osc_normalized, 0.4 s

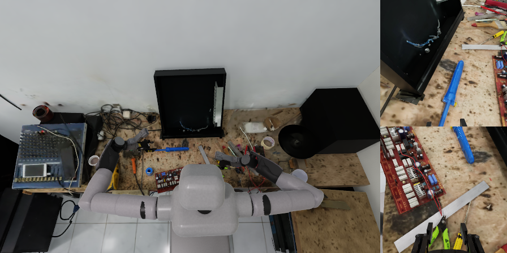R 310 -115 103, 24 61 -75, 96 -27 8, 46. L 432 301 130, 28 -64 -72, -91 -41 0, 49. Camera -112 46 1345, 49 0 -87, -2 -100 -2

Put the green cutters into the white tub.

[-0.202, -0.084, -0.235, 0.140, 0.001, -0.318, -0.31, 0.000, 0.000, 0.000, 0.000, 0.000, 0.000, -0.42]
